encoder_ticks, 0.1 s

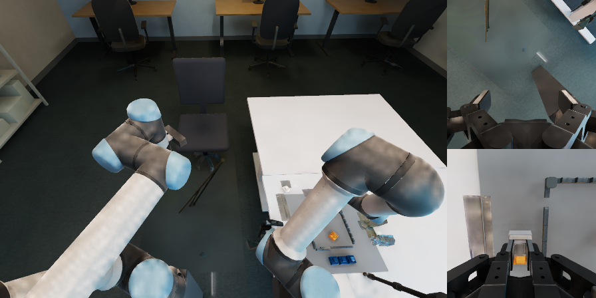R joints -225 -62 125 -152 -90 41, 437 -492 85, 1 0 -100, -100 -8 -1, 15. L joints -204 -118 116 -88 -91 18, 321 250 444, -1 -1 -100, -66 -75 2, 85. Camera -82 32 1067, 64 2 -76, 4 -100 0
-508,1341,3465,313,1026,2510,15,-271,709,3367,1046,1012,2248,85

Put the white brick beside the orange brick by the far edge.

-508,1365,3466,289,1026,2510,0,-271,709,3367,1046,1012,2248,85
